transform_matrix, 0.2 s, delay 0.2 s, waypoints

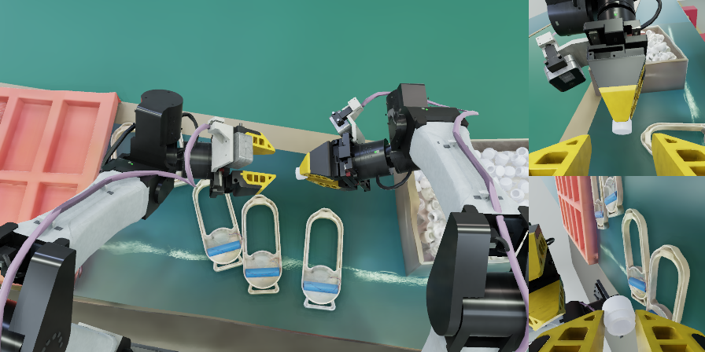R 351 -29 134, -15 87 -47, 8 -46 -88, 20. L 335 39 176, 21 -95 -22, -98 -20 -10, 39. Camera 53 -6 823, 37 7 -93, 17 -98 0
right matrix: 0.985 0.084 -0.148 0.351 0.170 -0.461 0.871 -0.029 0.005 -0.884 -0.468 0.134; gripper: 0.020
left matrix: -0.047 -0.976 0.212 0.335 -0.239 -0.195 -0.951 0.039 0.970 -0.095 -0.224 0.176; gripper: 0.039

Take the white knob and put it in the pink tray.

right matrix: 0.981 0.152 -0.122 0.348 0.175 -0.414 0.893 -0.025 0.085 -0.897 -0.433 0.166; gripper: 0.016
left matrix: -0.047 -0.978 0.202 0.337 -0.231 -0.186 -0.955 0.038 0.972 -0.092 -0.217 0.175; gripper: 0.038
